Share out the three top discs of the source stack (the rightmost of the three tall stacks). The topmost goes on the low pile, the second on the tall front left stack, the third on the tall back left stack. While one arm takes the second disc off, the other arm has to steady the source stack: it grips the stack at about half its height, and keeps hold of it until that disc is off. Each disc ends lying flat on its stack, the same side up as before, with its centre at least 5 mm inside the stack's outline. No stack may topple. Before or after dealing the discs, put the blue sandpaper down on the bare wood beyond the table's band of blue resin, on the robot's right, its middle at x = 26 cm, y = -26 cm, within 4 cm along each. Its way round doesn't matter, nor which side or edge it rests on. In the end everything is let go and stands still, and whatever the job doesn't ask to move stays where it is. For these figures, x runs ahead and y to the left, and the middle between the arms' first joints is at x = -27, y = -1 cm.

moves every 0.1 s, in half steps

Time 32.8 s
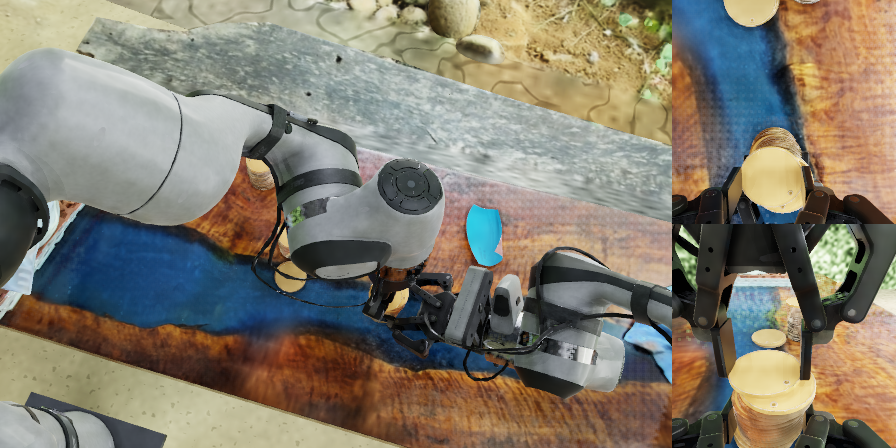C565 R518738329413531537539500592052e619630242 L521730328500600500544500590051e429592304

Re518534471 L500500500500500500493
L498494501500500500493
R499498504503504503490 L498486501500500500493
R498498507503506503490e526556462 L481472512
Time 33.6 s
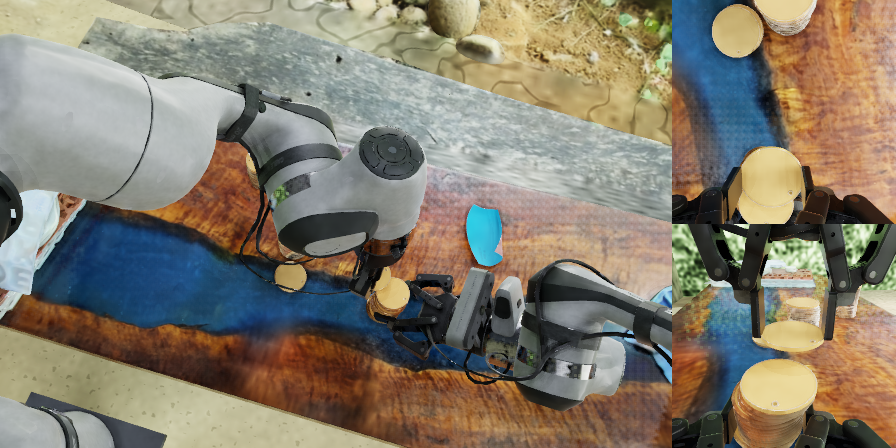C565 R518738329413530538540500592052e623638235 L514725337500600499546501589051e424589303

Re507520489 L342474584
R502504499e504512492 L346488576
R506504498 L358498568
R503504497499500498537 L388508550503496497490
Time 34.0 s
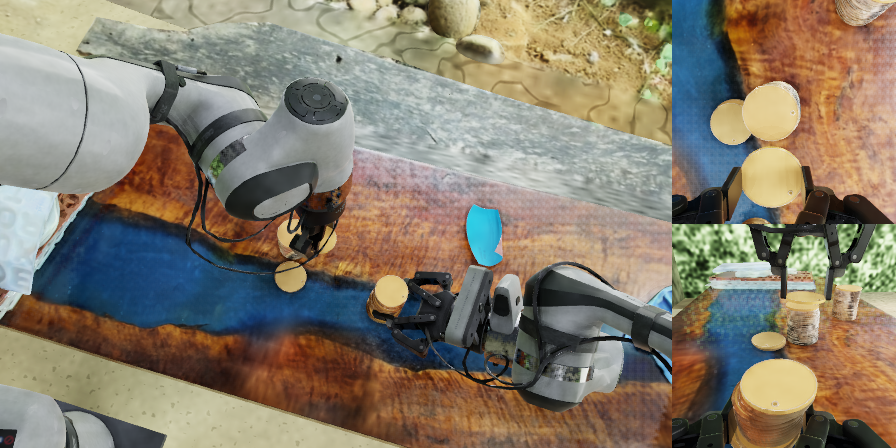C565 R518738330412530538540500592052e623641234 L493724351499600499546502589051e416585299

R503504497499500498537 L413516536503496497490
R510500493500500500537 L443520518503494497490
R520496490500500500526e500492475 L466520507503494497490
R543486478500500500512 L483516499
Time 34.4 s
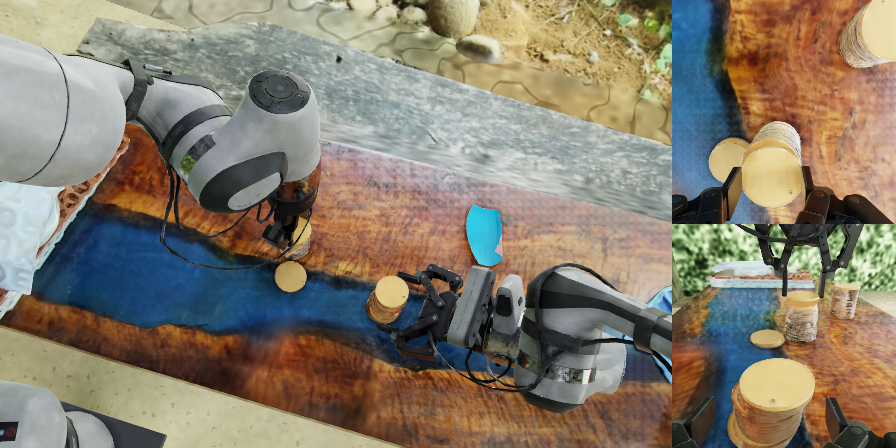C565 R519738330413530538540500592089e623640232 L484727355498600498545502589051e414585300

R562474465 L491514499e510498491
R585460450497498497500 L496510499e509498489
R603450436494494489500 L497508499
R617434421489488478500 L499504496
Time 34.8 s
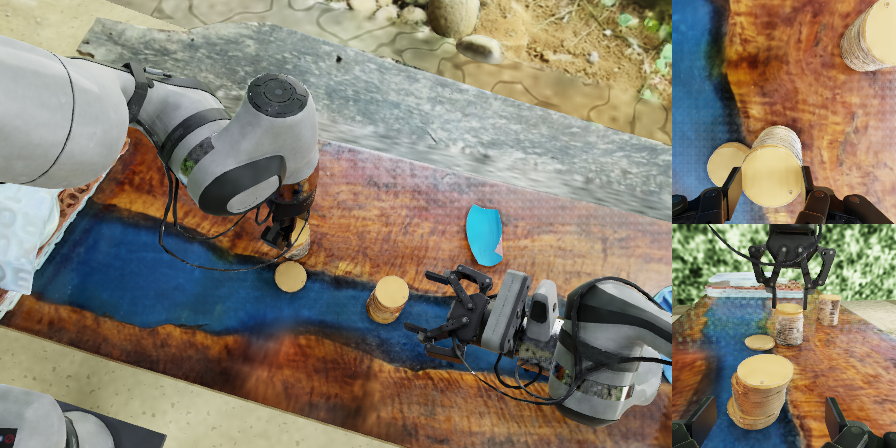C565 R529733329413526541543499590089e623637223 L484729355498600499545502589051e415585300

R624420408486482469500 L499502496
R625414399481478460500 L497502497
R625416391475478455500 L496502495
R622422390473478454500 L496500495
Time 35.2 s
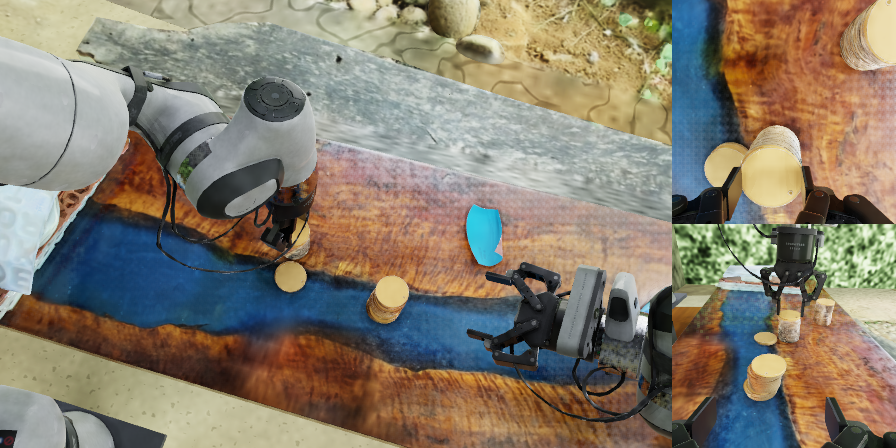C565 R552715320415538536537495593089e606609208 L484730356500600500545500589051e415585300

R623428392473480454500 L496496495
R620434401474480458500 L497494497
R622430415477482461500 L497494497
R599442441482486470500 L497494497
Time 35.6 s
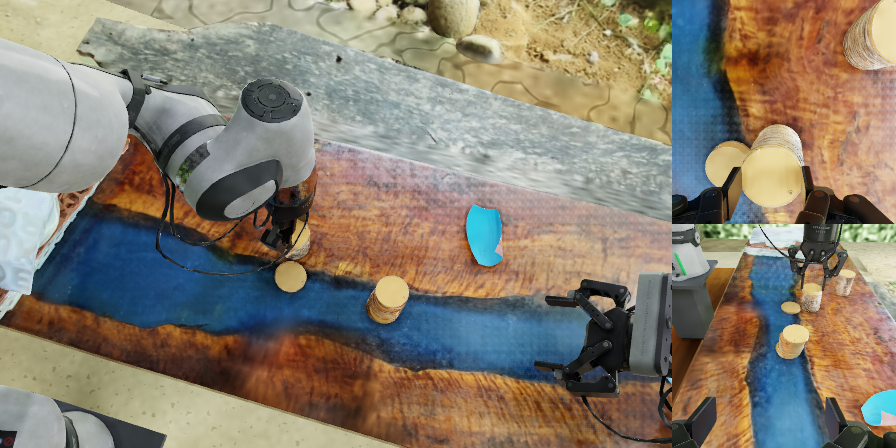C565 R568705307421555526529497596089e585592203 L484730355500600499544500590051e415585299

R576450463487490479500 L497494499
R543472482492492488500 L498494501
R521486493493494492500 L499496503
R508494499494494495500
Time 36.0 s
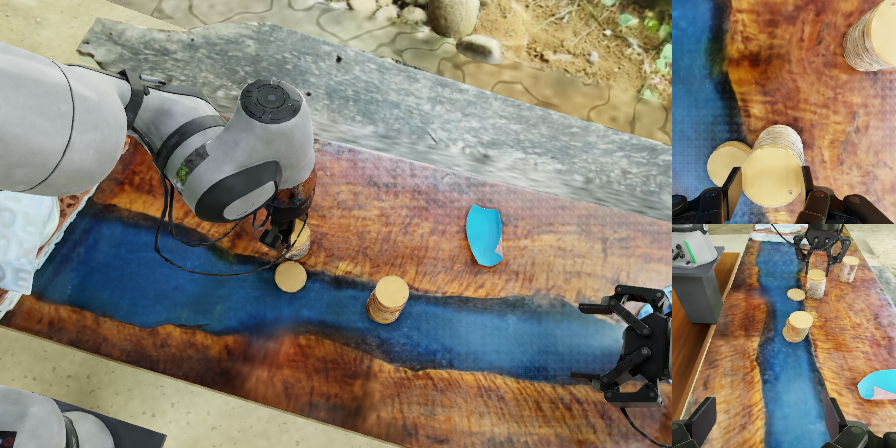C565 R577699302425562522527499596089e579589200 L483729355500600500544500590051e415585298

R504496501494494495500
R504496501497494497500
R504496501497494497500e493490519
R504498501497494497500
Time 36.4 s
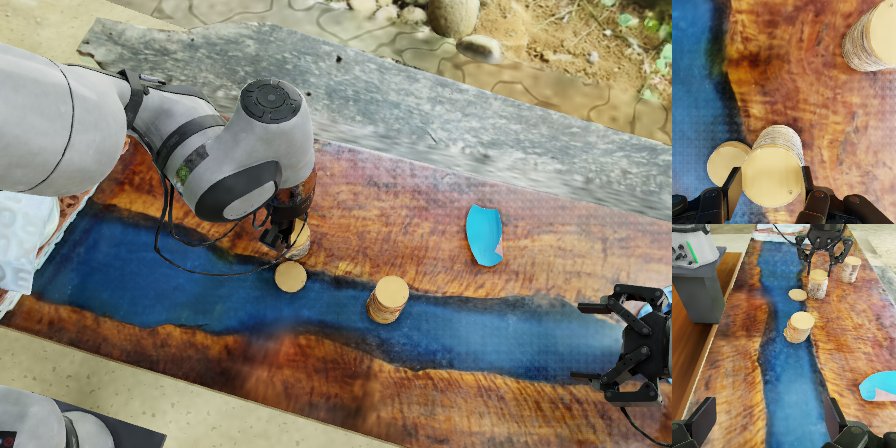C565 R577699302425562521527499596089e579589200 L483729355500600500544500590051e415585298

R507500502497496497500
R505502503
R503502501
hold
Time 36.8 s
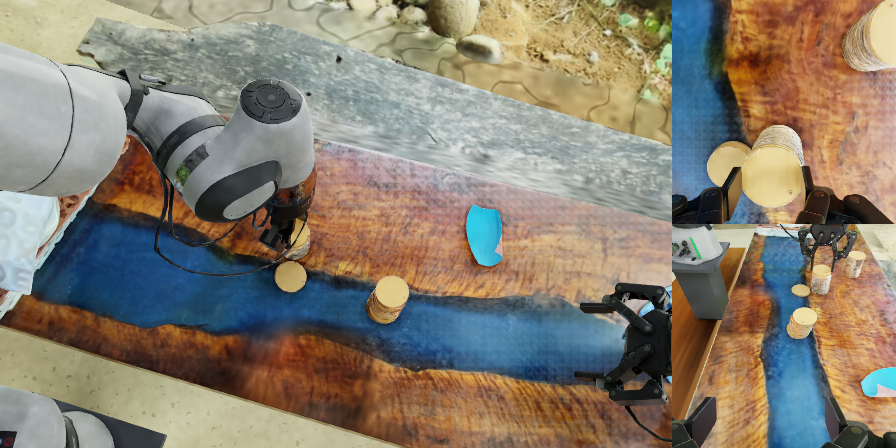C565 R578699302426564519525501597089e578588203 L483729355500600500544500590051e415585298

hold
R499498503
R499496503
R499496503
R499496503 L500502500498500501523
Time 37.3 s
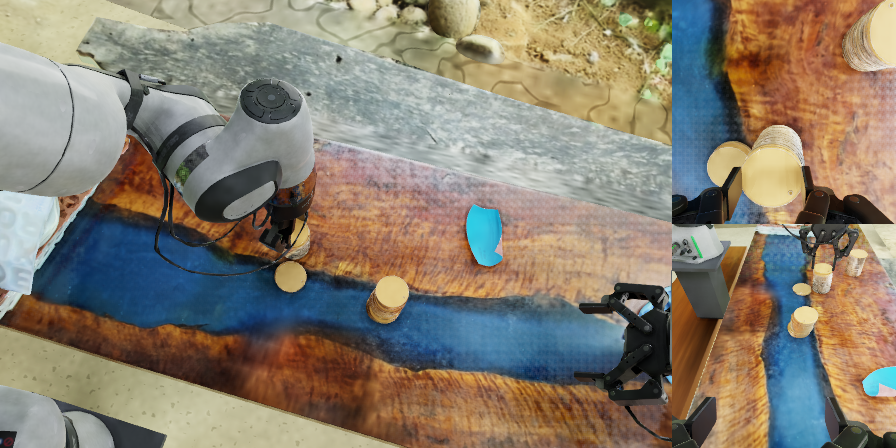C565 R578699302426565518525501597089e578588203 L483729355500600500544500590051e415585298

R499496503 L500502500498500501523
R499496503 L504494499498500501523
R499496503 L510484497500500500512
R499496503 L534472481
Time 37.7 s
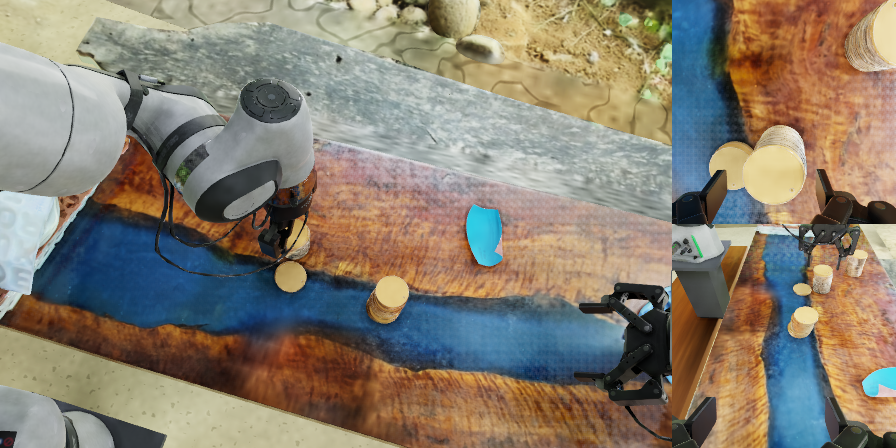C565 R578699302426565518524501597089e578588203 L483729354500600499544501590074e415584298

R499496503 L559458467
R499496503 L594458445
R499496503 L618462429
R497496503 L633472418
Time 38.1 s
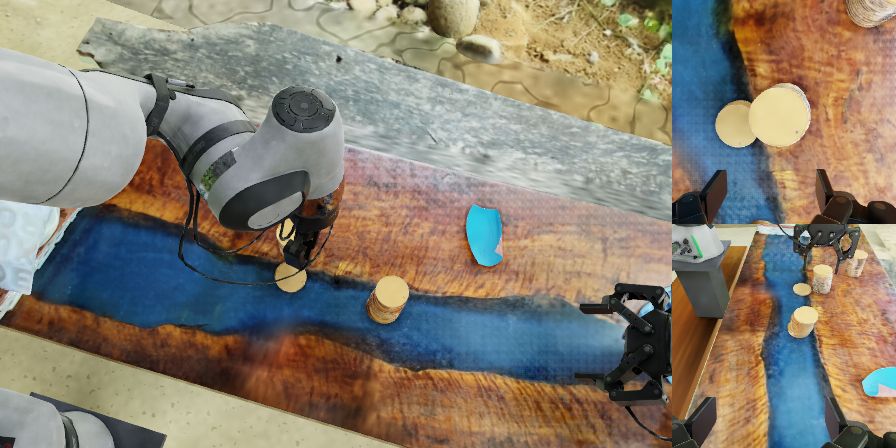C565 R578699302426565518524501597089e578588203 L496724346500600499545501589074e418584296

R497496503 L637484416
R497496503 L628500428
R497496503 L622516440
R497498503 L604532456
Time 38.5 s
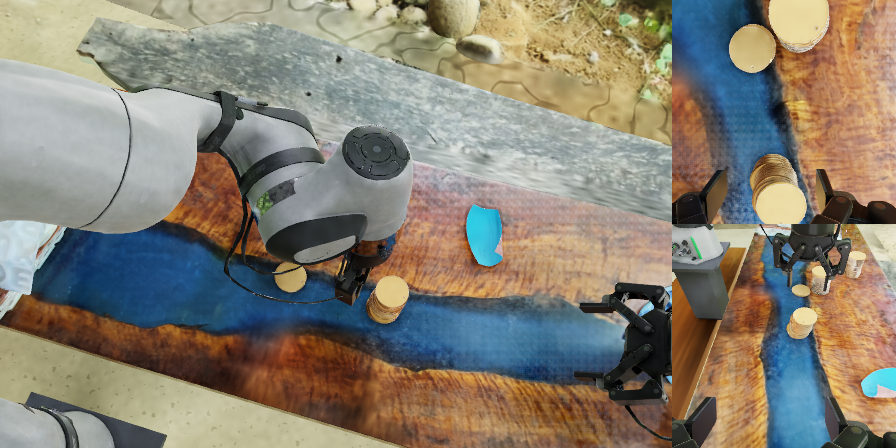C565 R578699302426564519525500597089e578588203 L511722334500600500545500589074e423586295

L587542470
L563546486
L546546498
L530536507
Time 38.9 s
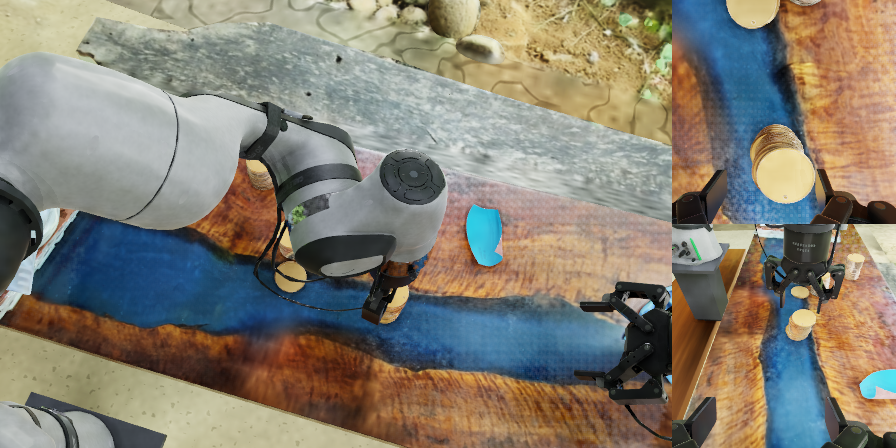C565 R578699302425564519525500597089e578588202 L521728328500600498545502589074e429591302

L521526512e524520517
L517514514e518512509
L517508514
L518502509
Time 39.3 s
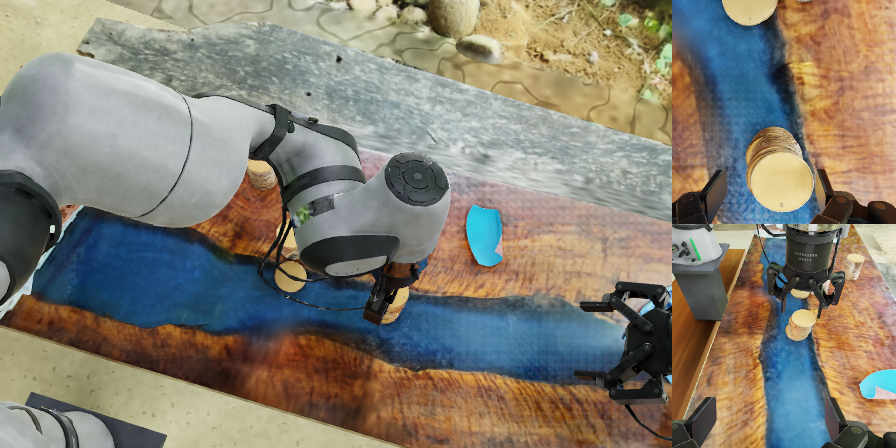C565 R578699302425564519525500597089e578588202 L521730329499600498545503589074e431592303

L517502507
L517502507
L515502508
L515504508
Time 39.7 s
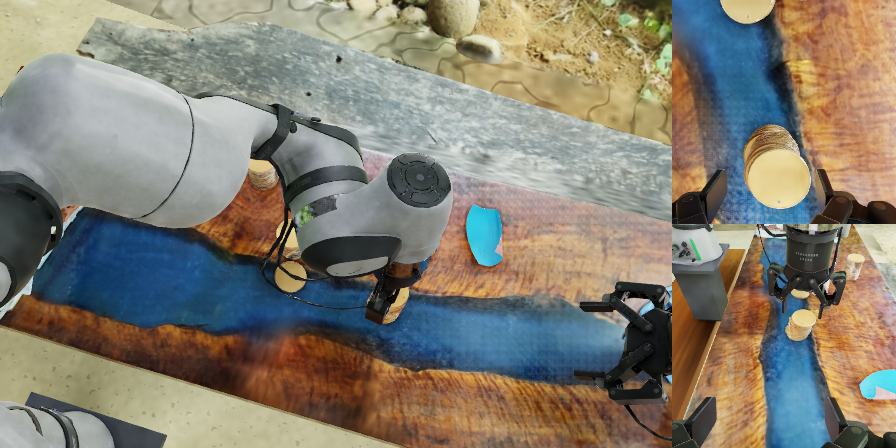C565 R578699302425564519525500597089e578588202 L522730329499600499544502590074e431592303

L512504505
L508506504
L505506503
L501504502
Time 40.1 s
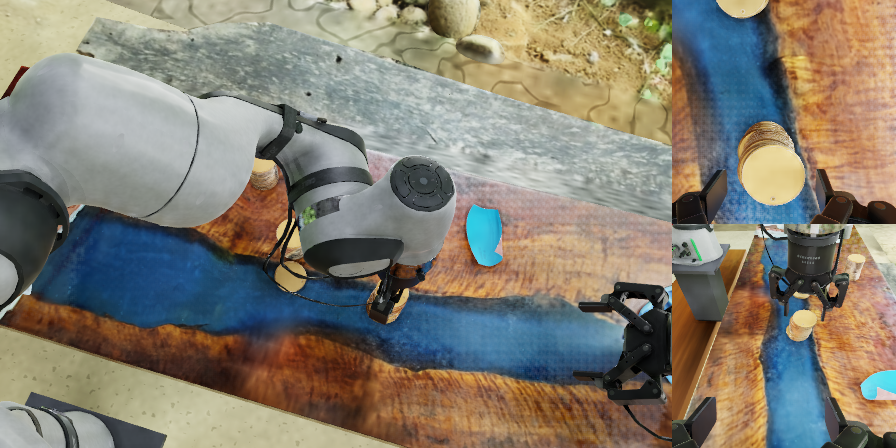C565 R577699302425564519525500597089e578588202 L524730330500600500544500590074e432593304

hold
hold
hold
L500496500
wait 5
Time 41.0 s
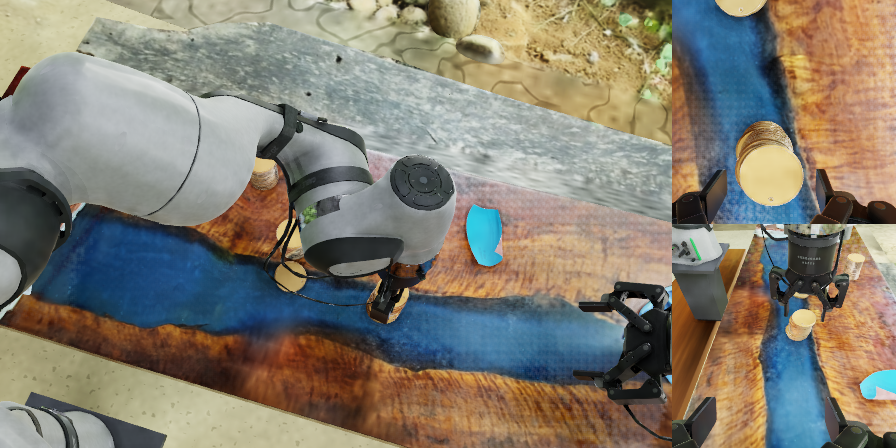C565 R577699302425564519525500597089e578588203 L524731330500600500544500590074e432593304

L497500499500502500489
L497502499500502500489
L497502499500502500490
hold
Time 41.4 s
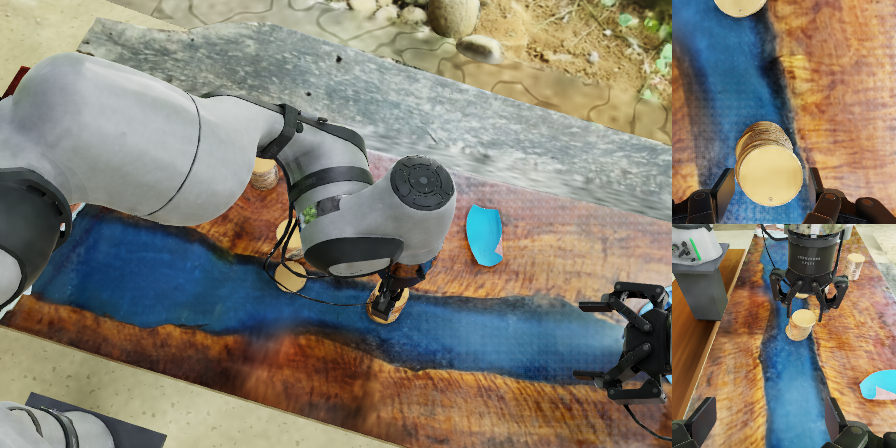C565 R577699302425564519525500597089e578588203 L524731330500600500544500590063e432593304

hold
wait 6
L497500499500500500481
L497500499500500500481
L500500500499500498482
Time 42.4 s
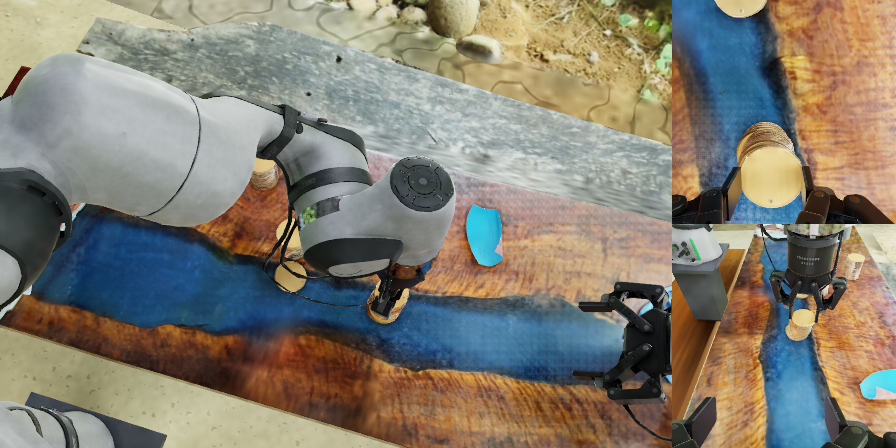C565 R577699302425564519525500597089e578588203 L523731330499600500544500590052e432593304

L500500500499500498493
L498494501500500500493
L496486501500500500493
L486472515
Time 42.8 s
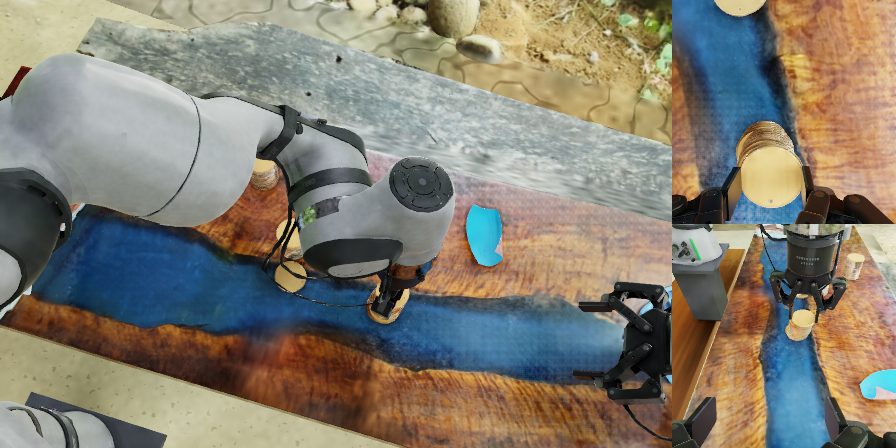C565 R577699302425564519525500597089e578588203 L524731330500600500545500590052e432593304

L473456527
L445446557
L418444579
L391454598
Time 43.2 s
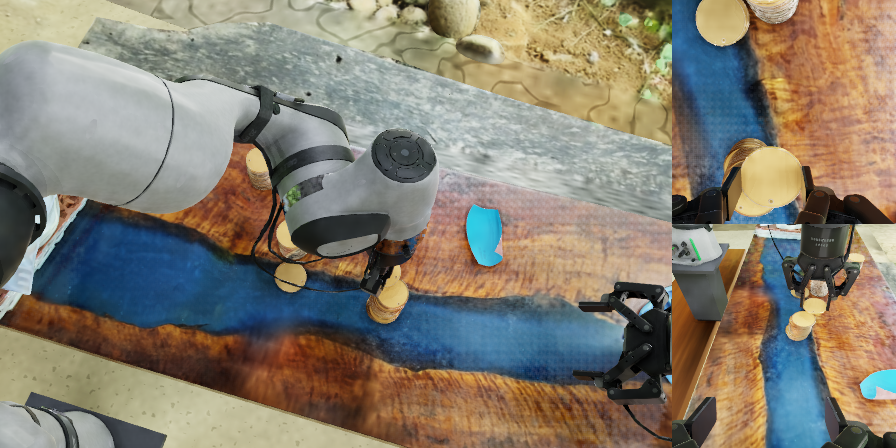C565 R577699302425564519525500597089e578588203 L518726339501600501546498589052e427591304

L377468607497496503490
L373478608497496503490
L375486607495496504490
L379488608494496502490
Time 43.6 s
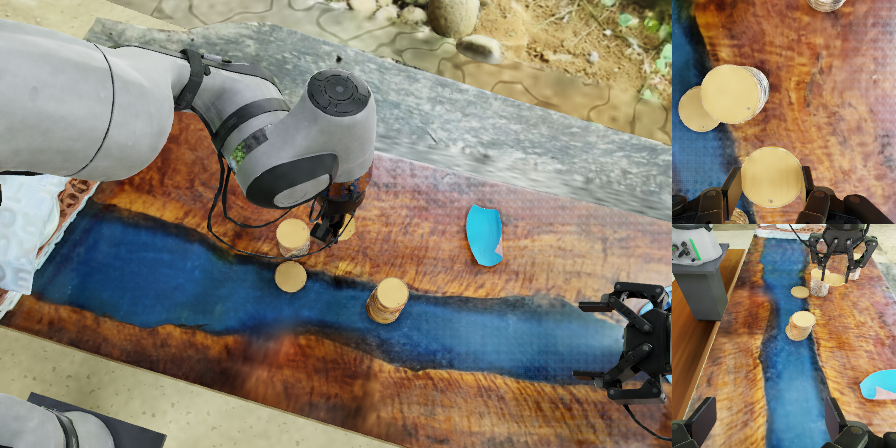C565 R577699302425564519525500597089e578588203 L500724358500600502546498589052e419588303

L382490609494496502490
L384490610496496501490
L387488612496496499490e476500510
L399488606496496499490e480504515
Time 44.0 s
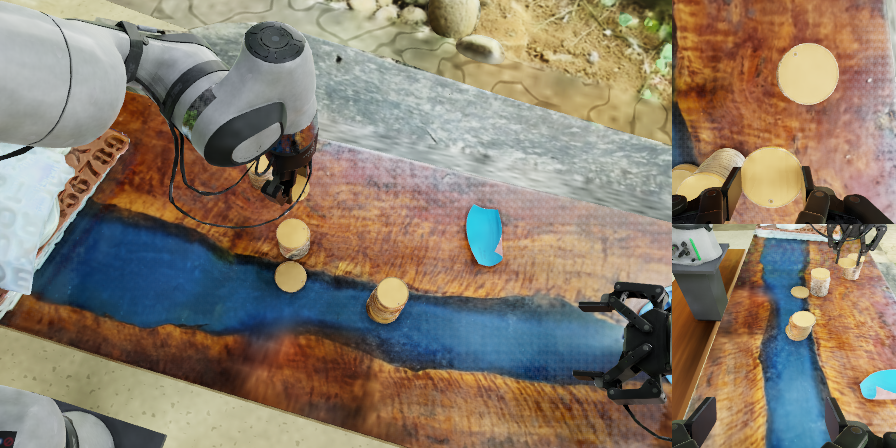C565 R577699302425564519525500597089e578588203 L484725374499600502546499589052e414588306

L411492602496496499490
L433500580496496499490
L452510561493496498490
L476520537493498498490
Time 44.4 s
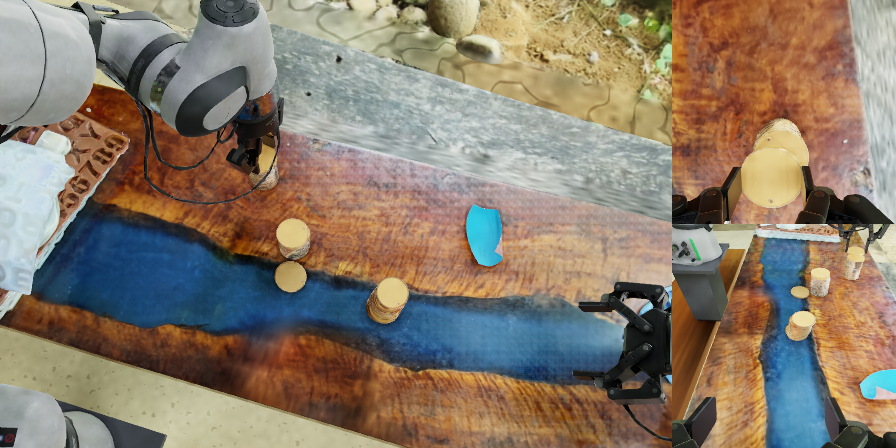C565 R577699302425564519525500597089e578588203 L469724388499600503545498589052e411589308

L492528521491498499490
L504524511493498498490
L507520510495498497490
L506512513
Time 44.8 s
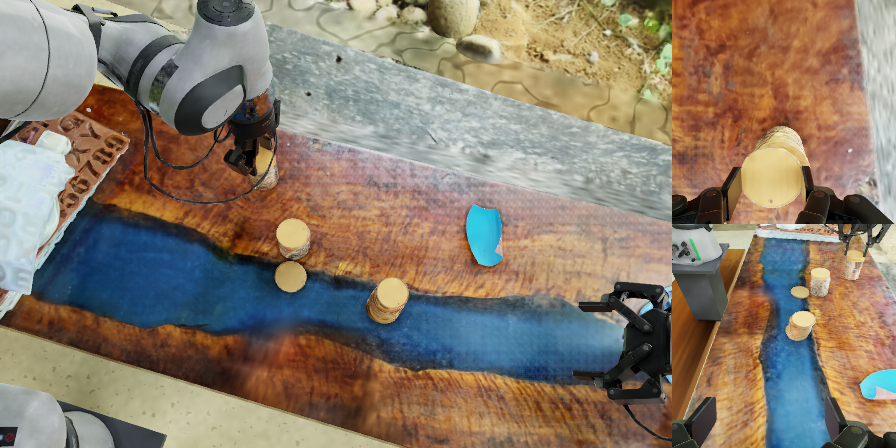C565 R577699302425564519525500597089e578588203 L468728389499600501545500589052e411591311

L506506513
L505502515
L505502515
L504502513
L504502513
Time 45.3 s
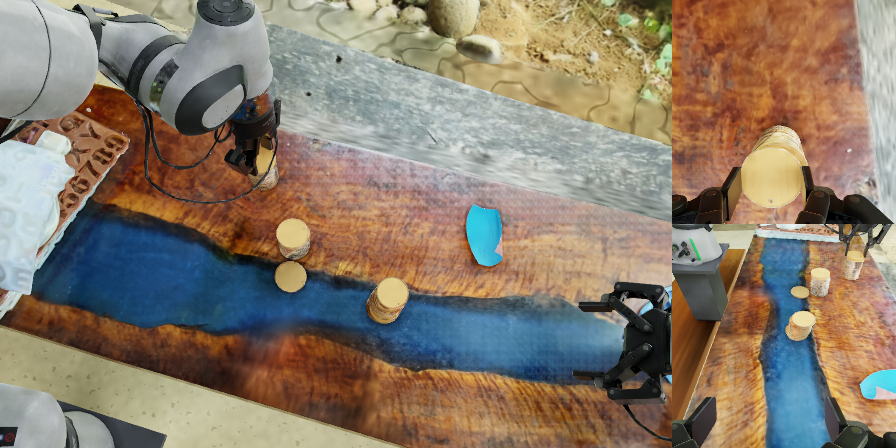C565 R577699302425564519525500597089e578588203 L468728389500600501545499589052e411591312

L504502511
L504502507
L503502503
hold
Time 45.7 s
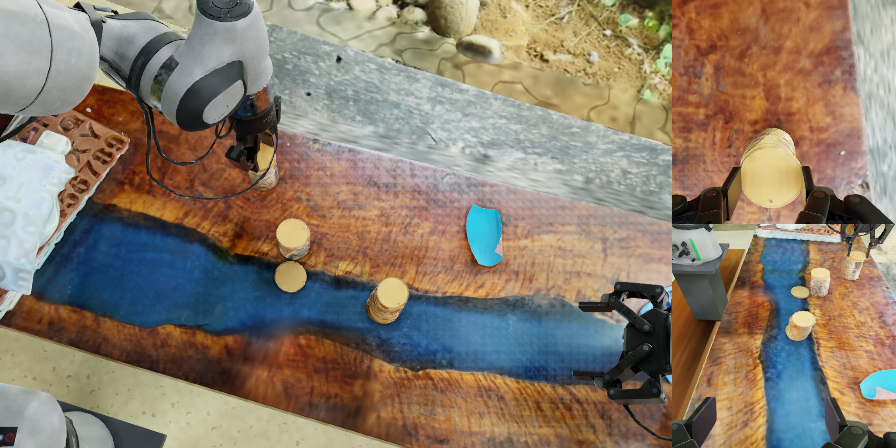C565 R577699302425564519525500597089e578588203 L468728391500600501544499590052e411592313

L503500495
L500498494
L500496494
L498496494
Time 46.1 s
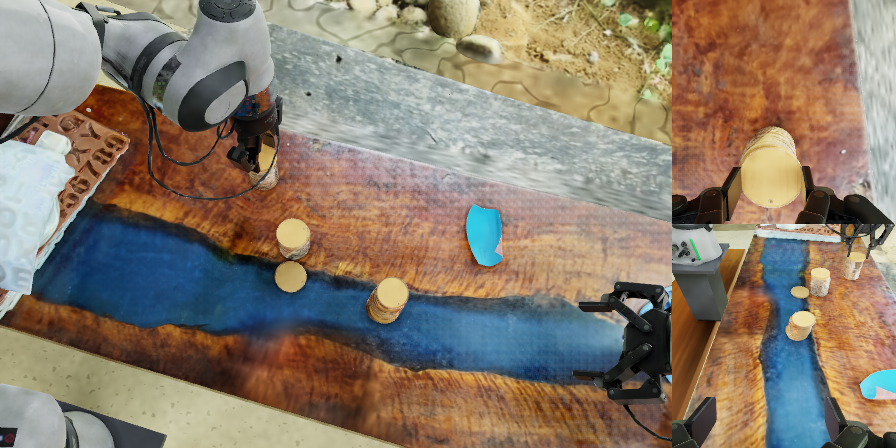C565 R577699302425564519525500597089e578588203 L469729391500600500545499589052e411592313

L497496497
L497496497
L497496499
L499496498
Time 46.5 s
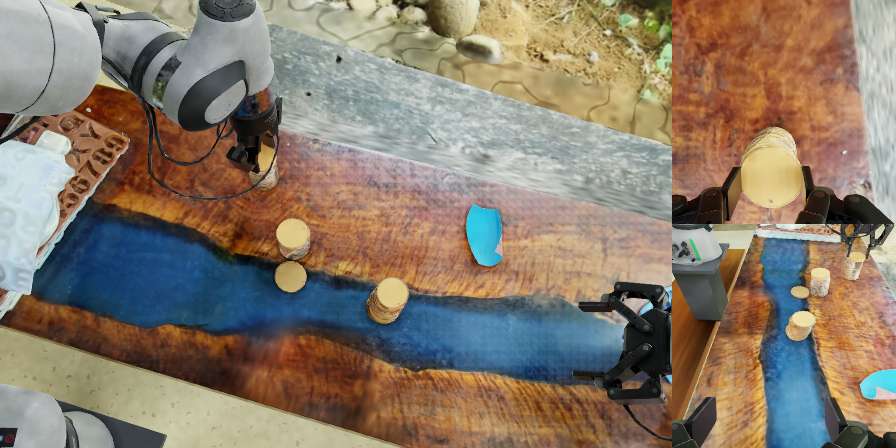C565 R577699302425564519525500597089e578588203 L469729391500600500544500590052e411592313

L499496498
L499496498
L499496498500500500523
L497496499500500500523
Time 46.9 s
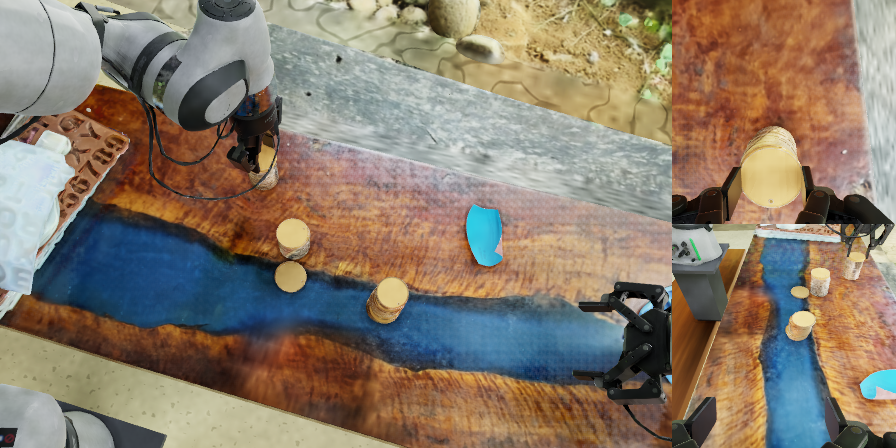C565 R577699302425564519525500597089e578588203 L469729390500600500544500590057e411592313

L497482499500500500523
L497470499500500500511
L497436499
L499406498
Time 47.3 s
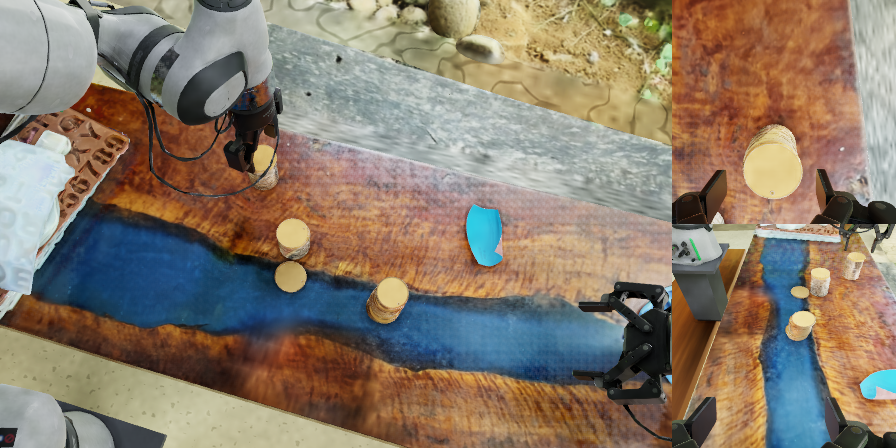C565 R577699302425564519525500597089e578588203 L469726391500600499544500590074e411591312

L499384498
L499374498
L495396497
L491424499
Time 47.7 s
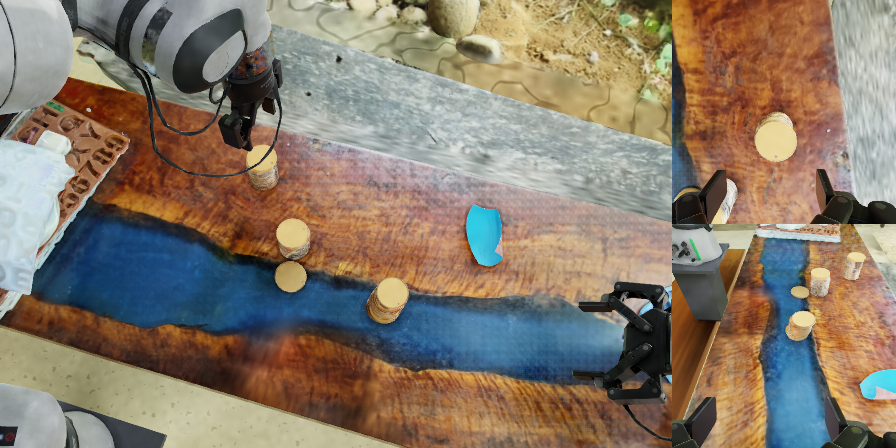C565 R577699302425564519525500597089e578588203 L470708390500600500544500590074e411585301

L492464501
L492492502
L495508504
L495512504
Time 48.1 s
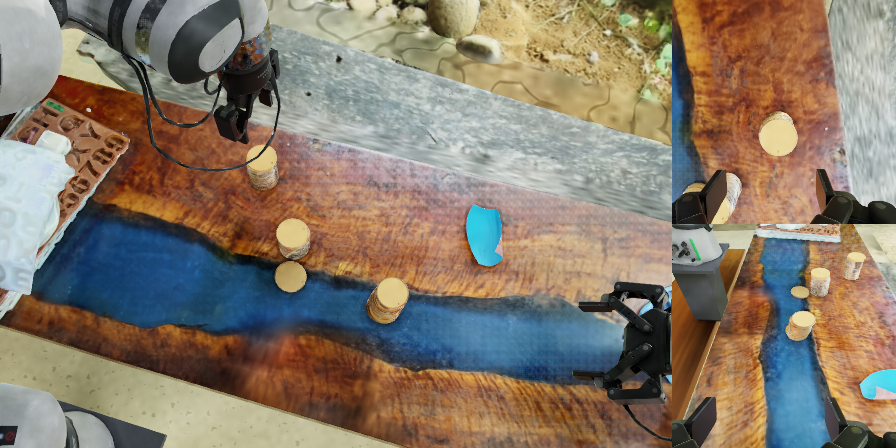C565 R577699302425564519525500597089e578588203 L469702390500600501544500590074e411584298

L497512503
L497512503
L501512502
L503508501
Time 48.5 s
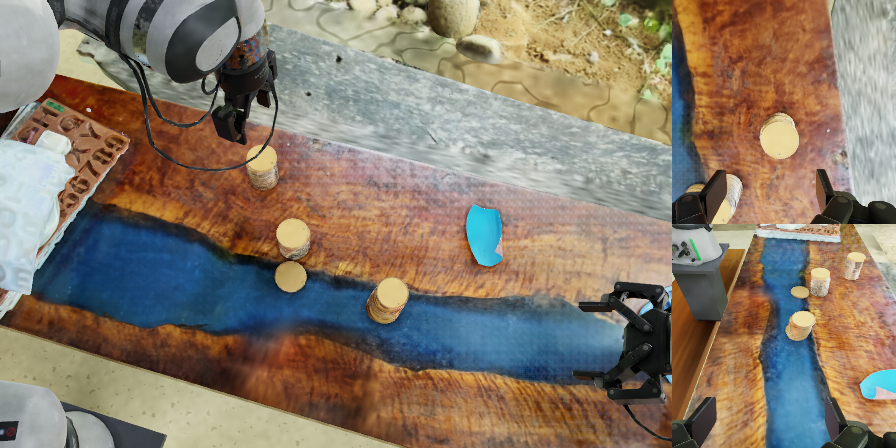C565 R577699302425564519525500597089e578588203 L468703390500600499544501590074e410584298

L503504503
L503500503
L502498506
L502498506
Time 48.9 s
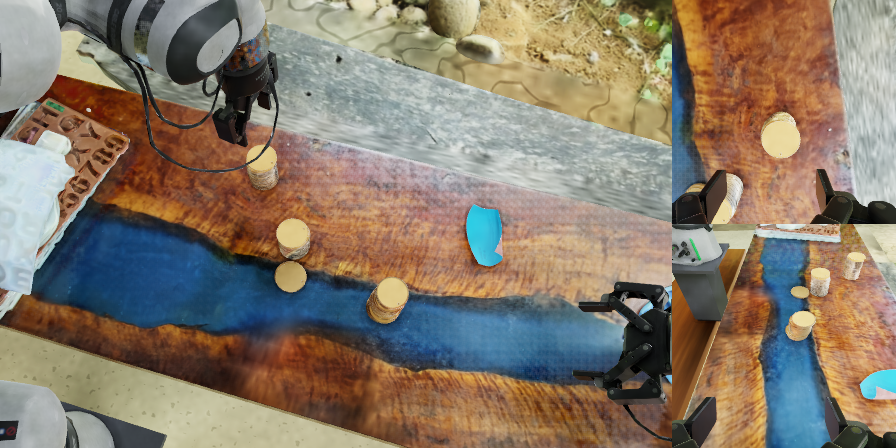C565 R577699302425564519525500597089e578588203 L469703390500600499544501590074e410584299

L502498506
L501498504
hold
hold
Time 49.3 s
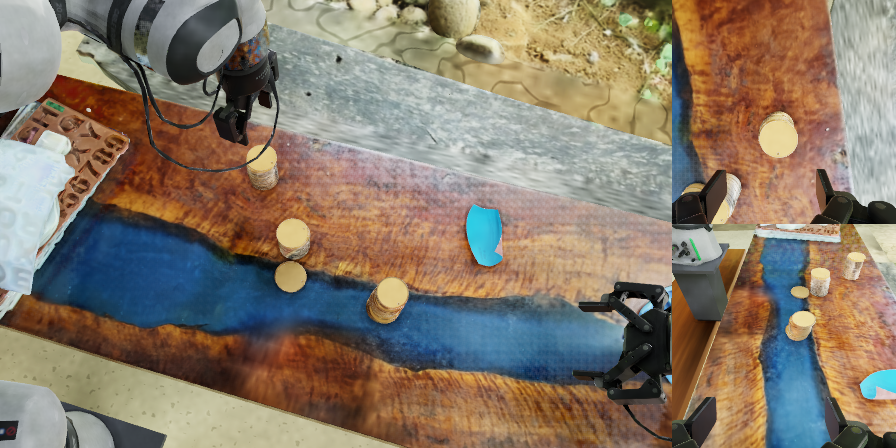C565 R577699302425564519525500597089e578588203 L469703390501600500544500590074e410584299

hold
hold
hold
hold
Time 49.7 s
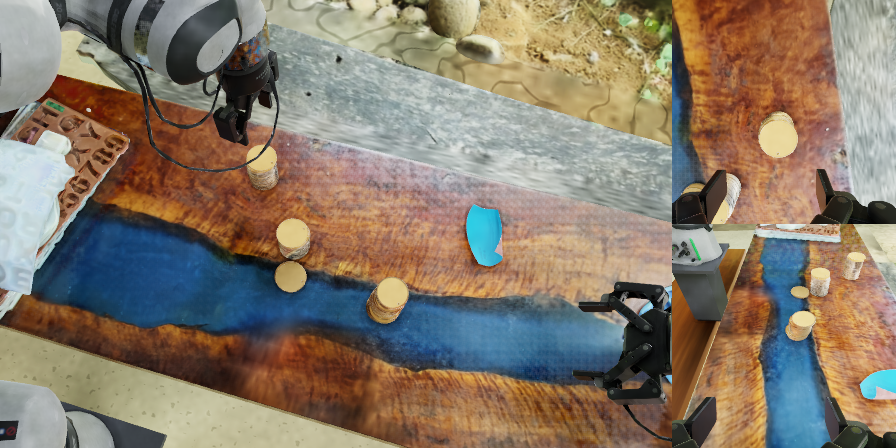C565 R577699302425564519525500597089e578588203 L469703390501600500544500590074e410584299

hold
hold
hold
hold
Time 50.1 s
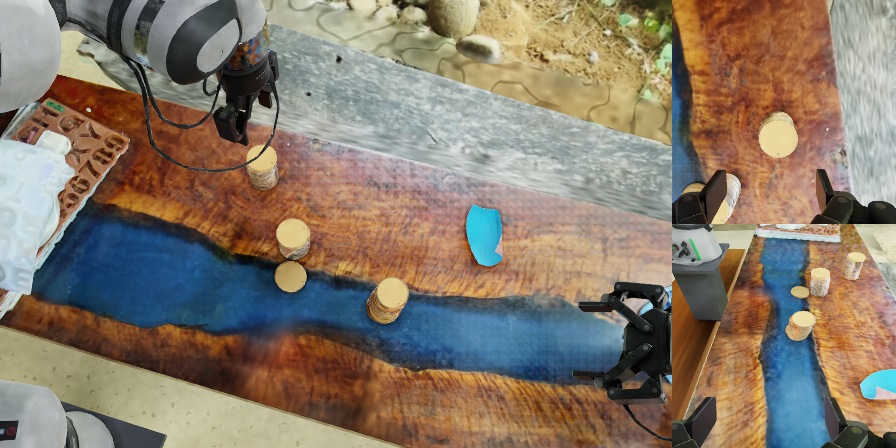C565 R577699302425564519525500597089e578588203 L469703390501600500544500590074e410584299

hold
hold
hold
hold
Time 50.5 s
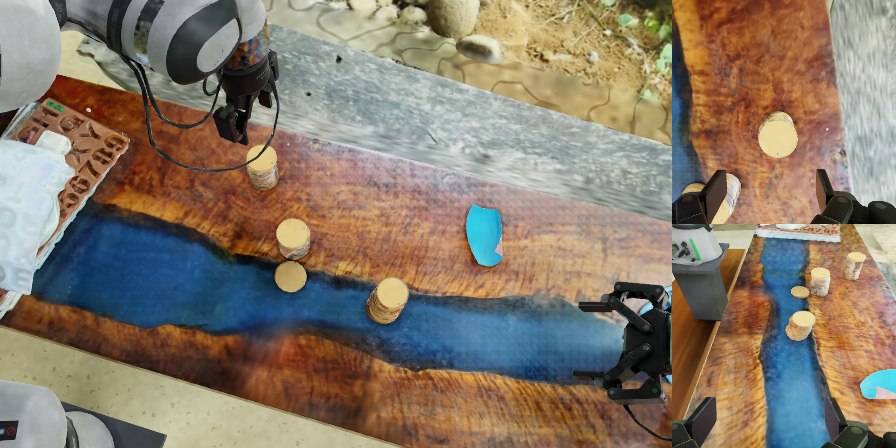C565 R577699302425564519525500597089e578588203 L469703390501600500544500590074e410584299

done
